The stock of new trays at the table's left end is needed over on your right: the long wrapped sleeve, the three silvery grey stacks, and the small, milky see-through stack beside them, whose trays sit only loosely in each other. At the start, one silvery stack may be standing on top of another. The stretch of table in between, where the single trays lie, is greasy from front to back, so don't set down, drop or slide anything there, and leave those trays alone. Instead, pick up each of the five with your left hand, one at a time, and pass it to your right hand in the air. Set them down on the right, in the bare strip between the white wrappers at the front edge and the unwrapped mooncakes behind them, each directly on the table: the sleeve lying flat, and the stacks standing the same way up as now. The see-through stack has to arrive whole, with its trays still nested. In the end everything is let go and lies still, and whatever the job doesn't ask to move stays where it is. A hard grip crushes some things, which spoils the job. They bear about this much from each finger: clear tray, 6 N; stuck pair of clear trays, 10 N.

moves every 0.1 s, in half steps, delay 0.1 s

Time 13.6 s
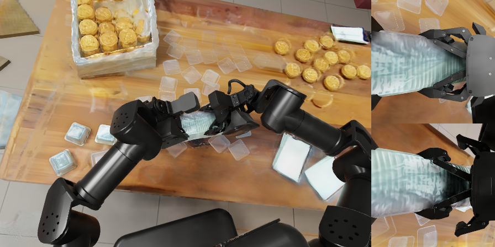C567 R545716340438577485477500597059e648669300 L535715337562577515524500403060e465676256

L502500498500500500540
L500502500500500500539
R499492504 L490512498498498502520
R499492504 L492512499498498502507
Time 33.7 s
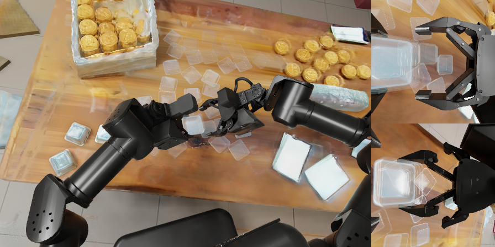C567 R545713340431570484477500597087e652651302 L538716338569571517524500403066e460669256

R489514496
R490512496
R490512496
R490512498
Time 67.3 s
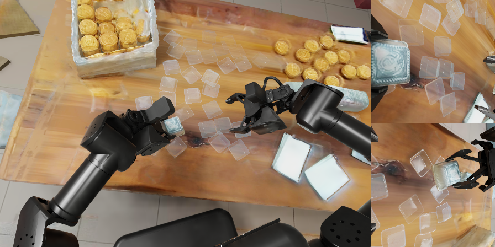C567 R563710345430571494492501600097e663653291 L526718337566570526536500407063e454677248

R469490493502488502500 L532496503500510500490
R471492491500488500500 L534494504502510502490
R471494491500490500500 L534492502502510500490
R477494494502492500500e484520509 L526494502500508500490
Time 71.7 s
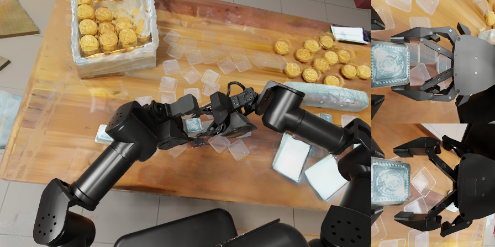C567 R542716339431571483477500597062e649666301 L539716338569571517523500403096e462675255

hold
hold
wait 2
R525500508 L472490495
R551500513500502500490 L447480489
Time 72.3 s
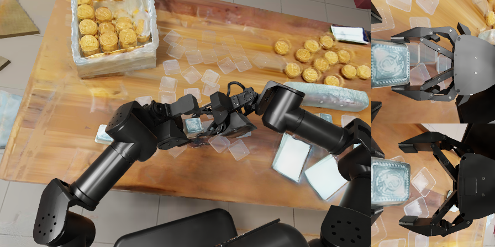C567 R545716339431570483477500597062e652664299 L535715337569571516523500403098e459674253

R570504518500510498490 L433482488500490500500
R572506516500514498490 L437488487500484500500
R573506515500516500490 L438494485500484500500
R573506515500518500490 L447502487500482500500
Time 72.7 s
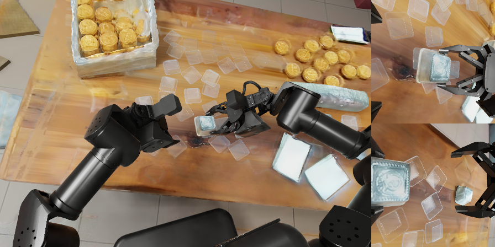C567 R559717343430570491487500599062e660659293 L521713335566571524534500406098e452674247

R573508513500522498490 L455510490500478500500
R573510513500524498490 L461512489500478498500
R548508506500514500490 L475508494500486498500
R550508507500514500490 L483506495500490500500
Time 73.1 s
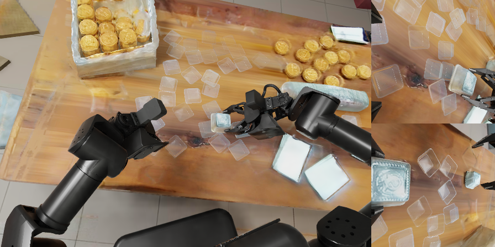C567 R571718346429570501501500600062e667651286 L514715334563571533546500411098e448676241

R561506509500520500490 L483506495500488500500
R577512511498524498490 L479508494500488500500
R548510504498516498490 L489506496500494500500
R550510505498516498490 L487506496498492500500
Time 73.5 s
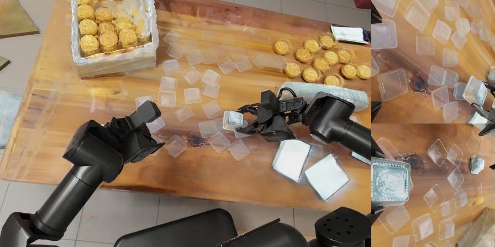C567 R583719348430570511515500599062e671644281 L511716333560571537552500415098e447678238

R559506508500522500490 L480508497498488500500
R577512511498526498490 L476508496500486500500
R546510504498514498490 L487504496500492500500
R546510506498516498490 L487506496500492500500
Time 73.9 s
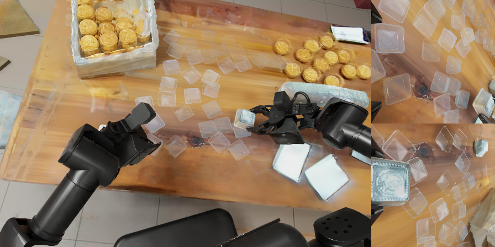C567 R593720350432571519527500596062e673638277 L507717333557571541558500419098e446679235

R559506510500524500490 L478508496500488500500
R567510510500524498490 L477510494500488500500
R568512508498526498490 L477508494500486498500
R571510510498530500490 L475510494498484498500
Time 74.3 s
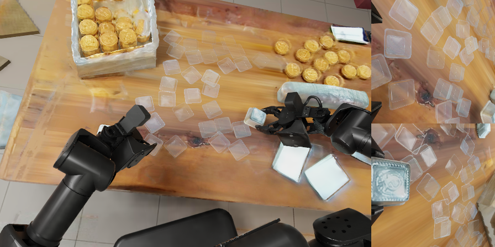C567 R605721353436570531544500590062e674633273 L503718332554570547565501424098e445681232

R557508508500522500490 L479508494498488500500
R557510508500524498490 L476508496500488500500
R567510510498532500490 L470510495500484500500e506524479
R548508504498522500490 L479510494500488500500e507520485
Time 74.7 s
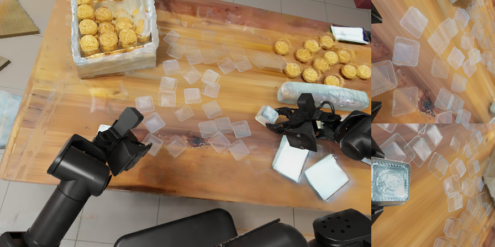C567 R617722355444570543561500579062e674629270 L497720331548571552573500432098e445684229

R548508504500524498490e497480493 L481506495500488500500
R559508510500532500490e497478493 L470508495500484500500
R570512506498536500490 L465512494500480500500
R568512508498538498490 L465512492500480498500
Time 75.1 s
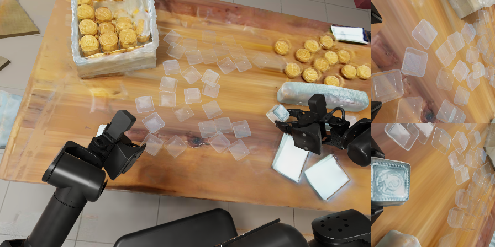C567 R629724358454570555577500564062e674626268 L491721331542571557580501440098e445687225

R562510507498538498490 L467512492500480498500
R554508507500536500490 L465512492498480500500
R554506507500536502490 L467512492498480500500
R554506507500536502490 L466510494500480500500
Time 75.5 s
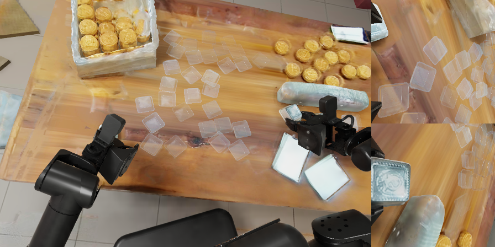C567 R642725360472571565592500540062e675624266 L484724330533571563588501453098e447691221

R554506507500536500490 L467512492500482498500
R552508507500536500490 L467512492500482498500
R551514509500536500490 L465514492500480500500
R549520508500536500490 L467512492500480500500
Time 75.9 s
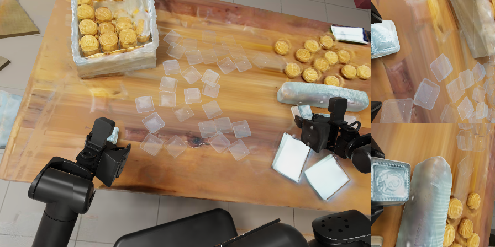C567 R654727362491571570599500513062e675625266 L476726329524570567594501466098e448695218

R537536506500528500490 L471510493498482498500e500504486
R524542504500518500490 L477508494498486498500e494498489
R516544501498512502490 L476508496500490500500
R512532500498508502490 L486506498500492500500
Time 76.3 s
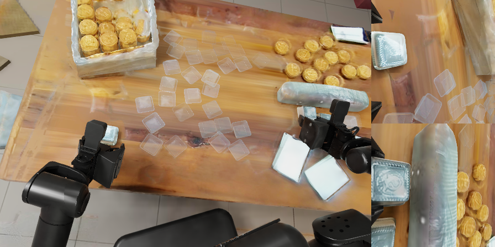C567 R660734363502571571600500497062e675630268 L471727328517570569597500476098e449696215

R506526499 L487508496500492500500
R502524500 L489506496500494500500
R500524498 L490506496500494500500
R500520498 L492504499e490492496
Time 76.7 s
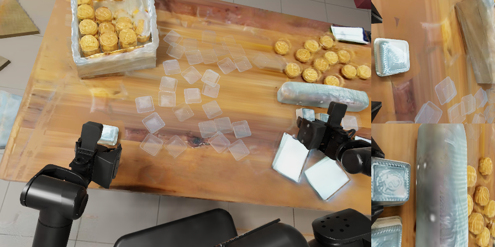C567 R661739363503571570600500495062e675634270 L468728327514570570598500481098e449697214

R498518500 L494504497498496500500e489490496
R498516500 L488506498498494502500
R498516500 L492506499
R500514498 L494506497500496500500
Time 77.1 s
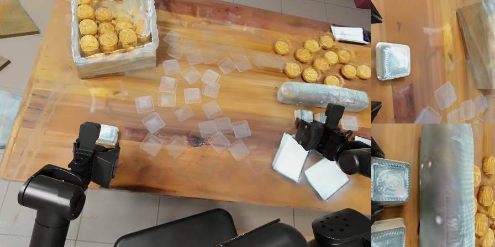C567 R661742363503571570600500495062e675636271 L466729327511570570599501484098e449696213

R498508498500500500524 L496504497
R498504500500500500524 Le494496497
R498502500500500500521 Le492494499
R498502500500500500507
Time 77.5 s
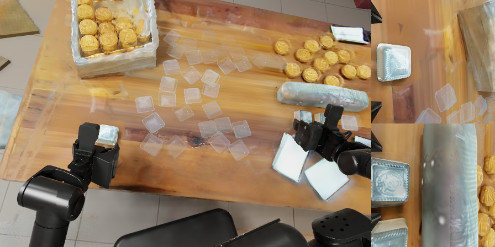C567 R661742363503571570600500495085e675636272 L466729327510570570599500485098e448696213

hold
hold
hold
hold
hold
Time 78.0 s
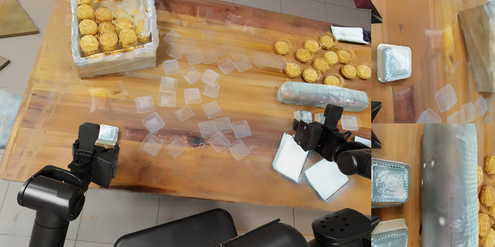C567 R661742363503571570600500495085e675635271 L466729327510570570599500485098e448696213

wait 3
R500474488 L504522515
R500450476 L507546530500496500500
R497434471500498498512 L509552528
R491430472500498500512 L508544524
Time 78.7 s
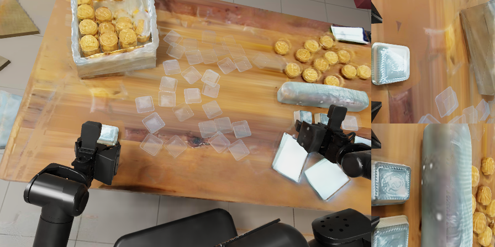C567 R660733358503571570600500496092e675628267 L467737332509570571599500487098e450697215

R488432476502496500509 L504534521500498500500
R465446490502488500500 L506526515
R441462502500480500500 L504520513
R432466509502480502500 L502516511
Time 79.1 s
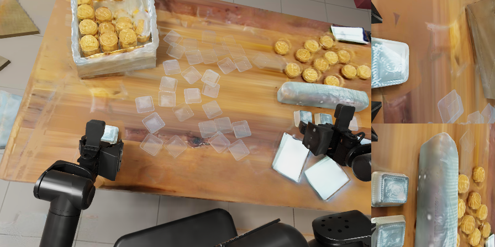C567 R654725355498571570600500503098e675621263 L468741335508570571599501488098e452699217

R433472513502478502500 L503510507500498500460
R429480514500476500500 L502504502500498500460
R426484518502476500500 L502500500500500500460
R422486517502476502500 L500500500500500500460
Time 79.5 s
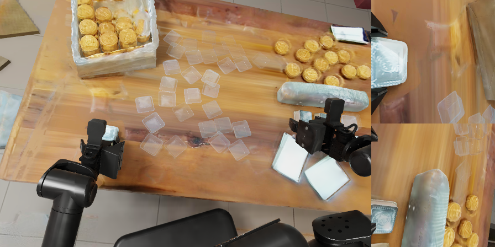C567 R640721358487571569598500519098e674621264 L468743336508570571599501488066e453699218

R424486515500476500500 L500500500500500500460
R426484518500476500500 L498500500500500500460
R424484515502474502500 L498500500500500500460
R425486513502474502500
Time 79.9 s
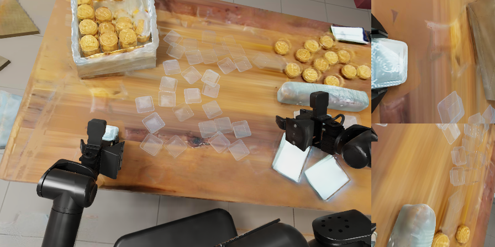C567 R623719361473571565592500539098e674625268 L468743336508570571599501488066e453699218

R433488513500476500500
R431484510500474500500 L500482500
R428482508502472500500 L500466500
R444486507502478502500 L501462504
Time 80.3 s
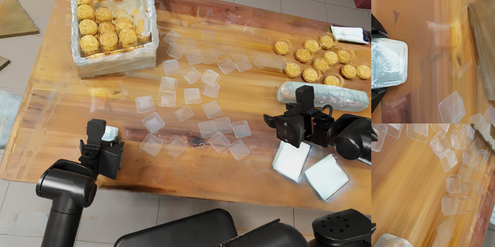C567 R611717362463571559584500554098e674628271 L468740335508571570599500488066e453698219

R449488501502478502500 L517452505502508498490
R443488498502474500500 L534442504500516498490
R447486499500478500500 L531442507502516500490
R447484499500476500500 L545462508502522502490
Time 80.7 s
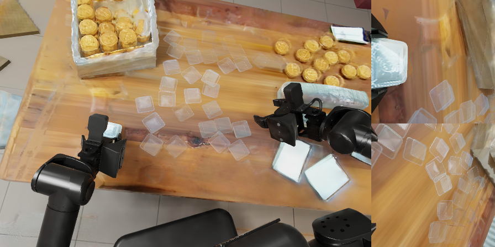C567 R599716361452572551573500569098e673633275 L474730336515571569598500479066e451695222

R442484496502470500500 L566478503500532500490
R456486498502478502500 L550486503500524500490
R456488495502478502500 L548486504502524502490
R447488489502472500500 L564486503502532502490
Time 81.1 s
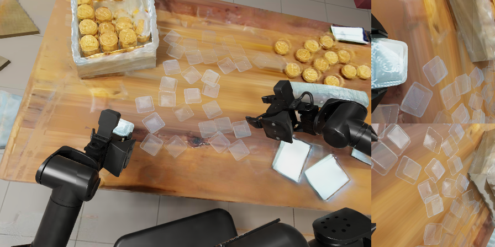C567 R589714359443571541558500581098e672638278 L485727336529571565591499459066e449691226

R459488493500480500500 L550488505502524502490
R460486495500480502500 L550490505500524502490
R451486490502472500500 L564488503500530500490
R461488491502478502500 L550488505502522500490
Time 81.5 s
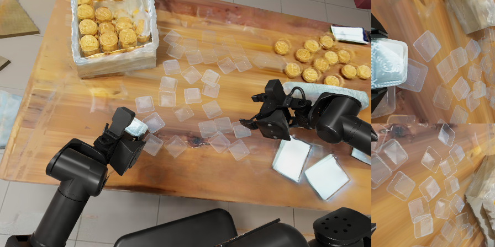C567 R581713356437571531545500589098e671643281 L496725337540570559583500444066e448687230

R461488489502478502500 L548492502500524500490
R456490484500472500500 L562488503500532500490
R461488489500480502500 L548490504500522502490
R463486492502480502500 L548492504500522502490
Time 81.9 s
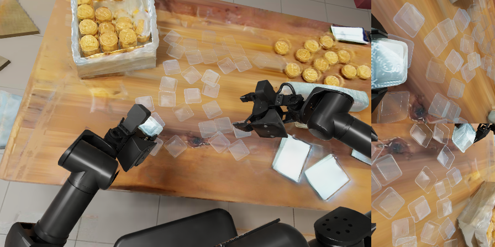C567 R573711353432571519527500596098e668649285 L507722337550571550571500429066e449683236

R458488483502472500500 L562488503500532500490
R464488488502480500500 L550490503502524500490
R466488488500480500500 L546492504502522502490
R459488479500470500500 L560490502500530502490
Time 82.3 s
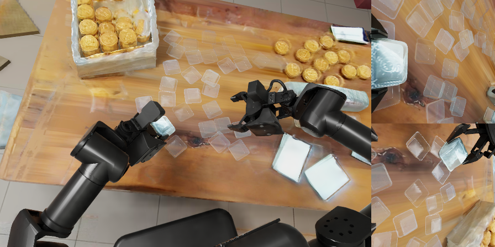C567 R565710349430571506509500600098e664654289 L519720337559570539555500417066e451679243

R466490486502478502500 L550488503500524500490
R470492487500482502500 L540494503500520502490
R470492483500478500500 L546494504500524502490
R466492484500478500500 L550490503502524500490
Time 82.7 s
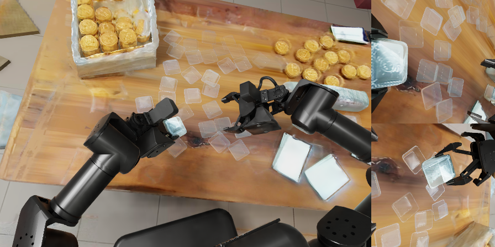C567 R559709345430571495493500600098e661658292 L529718338565570528540500408066e454676248

R481494493500488500500 L524496504500512500490
R485494493500492502500 L518498501500510502490
R487496492500490500500 L524496502500512502490
R485496491500488500500 L526494500500512500490
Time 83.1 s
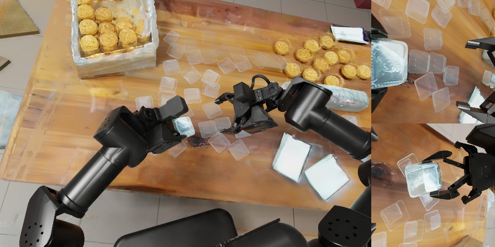C567 R556708343430571490486500599098e658660295 L533717338567571523533500406066e457674252

R487496494500490500500 L518496501500510500490
R489496496500494500500 L514498502500508500490
R489496496500494502500 L516498503502508500490
R490496496500492500500 L514498500502508500490
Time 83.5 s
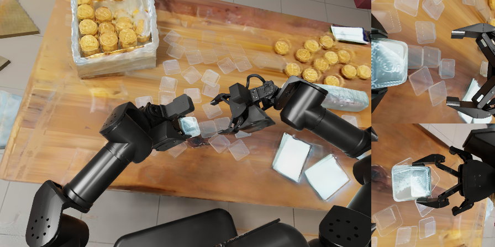C567 R553708342431571486480500598098e656661296 L537717338569570519527500404066e460673254

R493498495500494500500 L514498500500508500490
R492496497500496500500 L512498500
R496498497 L506498501
hold
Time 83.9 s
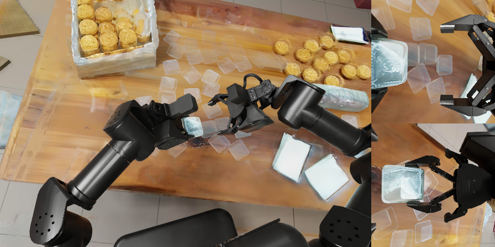C567 R552708341431571484477500597098e655662297 L539716338569570517524500403066e461672256

hold
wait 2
R484514497
R470526495
R469528491
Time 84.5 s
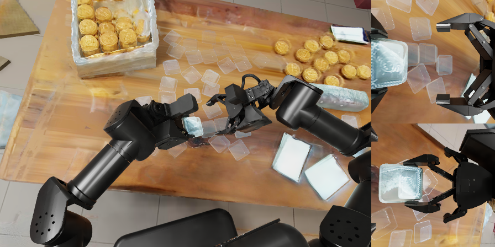C567 R548710341431571484477500597098e653664298 L539716338569570517524500403066e461672256

R475522494
R480518497
R484516497
R488514498
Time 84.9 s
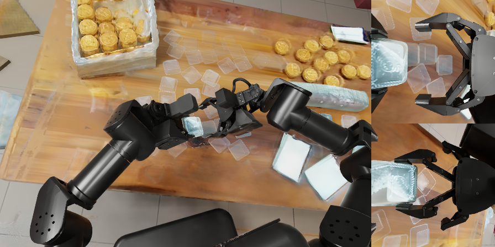C567 R544713340431571484477500597098e650666299 L539716338569570517524500403066e461672256

R488512498
R490512498
R490512498
R490510498
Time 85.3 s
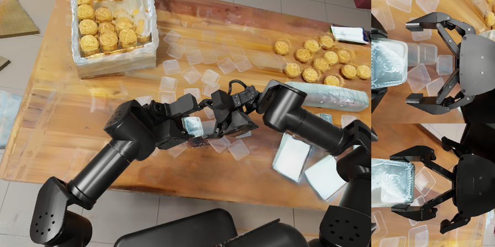C567 R542716339431571484477500597098e649668300 L539716338569570517524500403066e461672256

R494506497500500500460
R498504500500500500460
R500502500500500500460
R500502500500500500460
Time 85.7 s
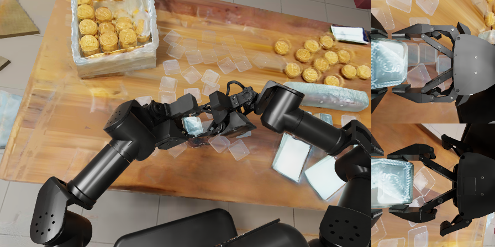C567 R542716339431571484477500597061e648668300 L539716338569570517524500403066e461672256

R500500500500500500460
R500500500500500500460
R500500500500500500460
hold
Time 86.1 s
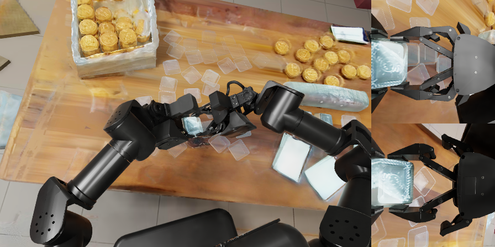C567 R542716339431571484477500597061e648668300 L539716338569570517524500403066e461672256

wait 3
L500500500500500500533
L500500500500500500533
L500500500500500500528
L500500500500500500511
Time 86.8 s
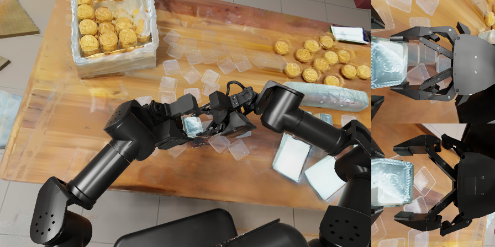C567 R542716339431571484477500597061e648668300 L539716338569570517524500403097e461672256

hold
hold
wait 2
R525500506 L479492494
R549502512500502500490 L459482489
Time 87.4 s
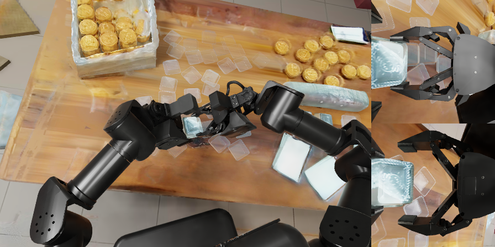C567 R542716339431571483476500597061e650667299 L538716338569570516523500403098e459672255

R569506524500512500490 L445474489
R573504527500518500490 L447470489
R571506526500518498490 L449472489
R566506528500522500490 L445472489
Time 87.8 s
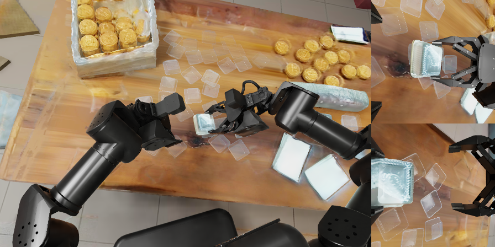C567 R556717344430571490486500599061e657662294 L526711335569570517524500403098e453669250

R568508530500526500490 L442470486
R563508525500524498490 L445472489
R561506525500524498490 L472484495
R564506527500526500490 L494494499
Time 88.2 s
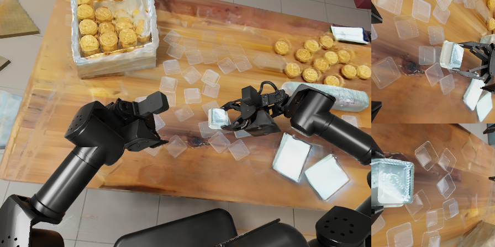C567 R568718350429570503504500600061e664656289 L517706333569570517524500403098e448667247

R561508525500524500490
R563510525498526498490
R566510528498528498490
R557508522500524498490
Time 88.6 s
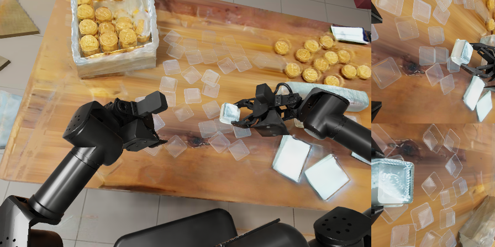C567 R580720356431570516523500597061e668649284 L517706333569570517524500403098e447667246

R559510520500526498490
R565510521498532500490
R549508512498522500490
R549508510500522498490
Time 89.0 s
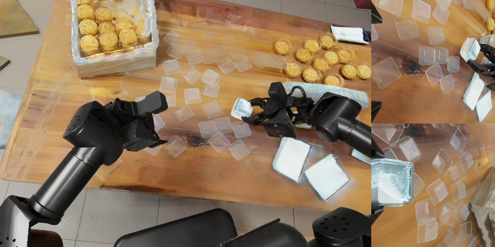C567 R592721360436570530543500590061e671642280 L517706333569570517524500403098e447667246

R560508516500532500490
R569512514498536498490
R565512511498536498490
R560510506498536500490
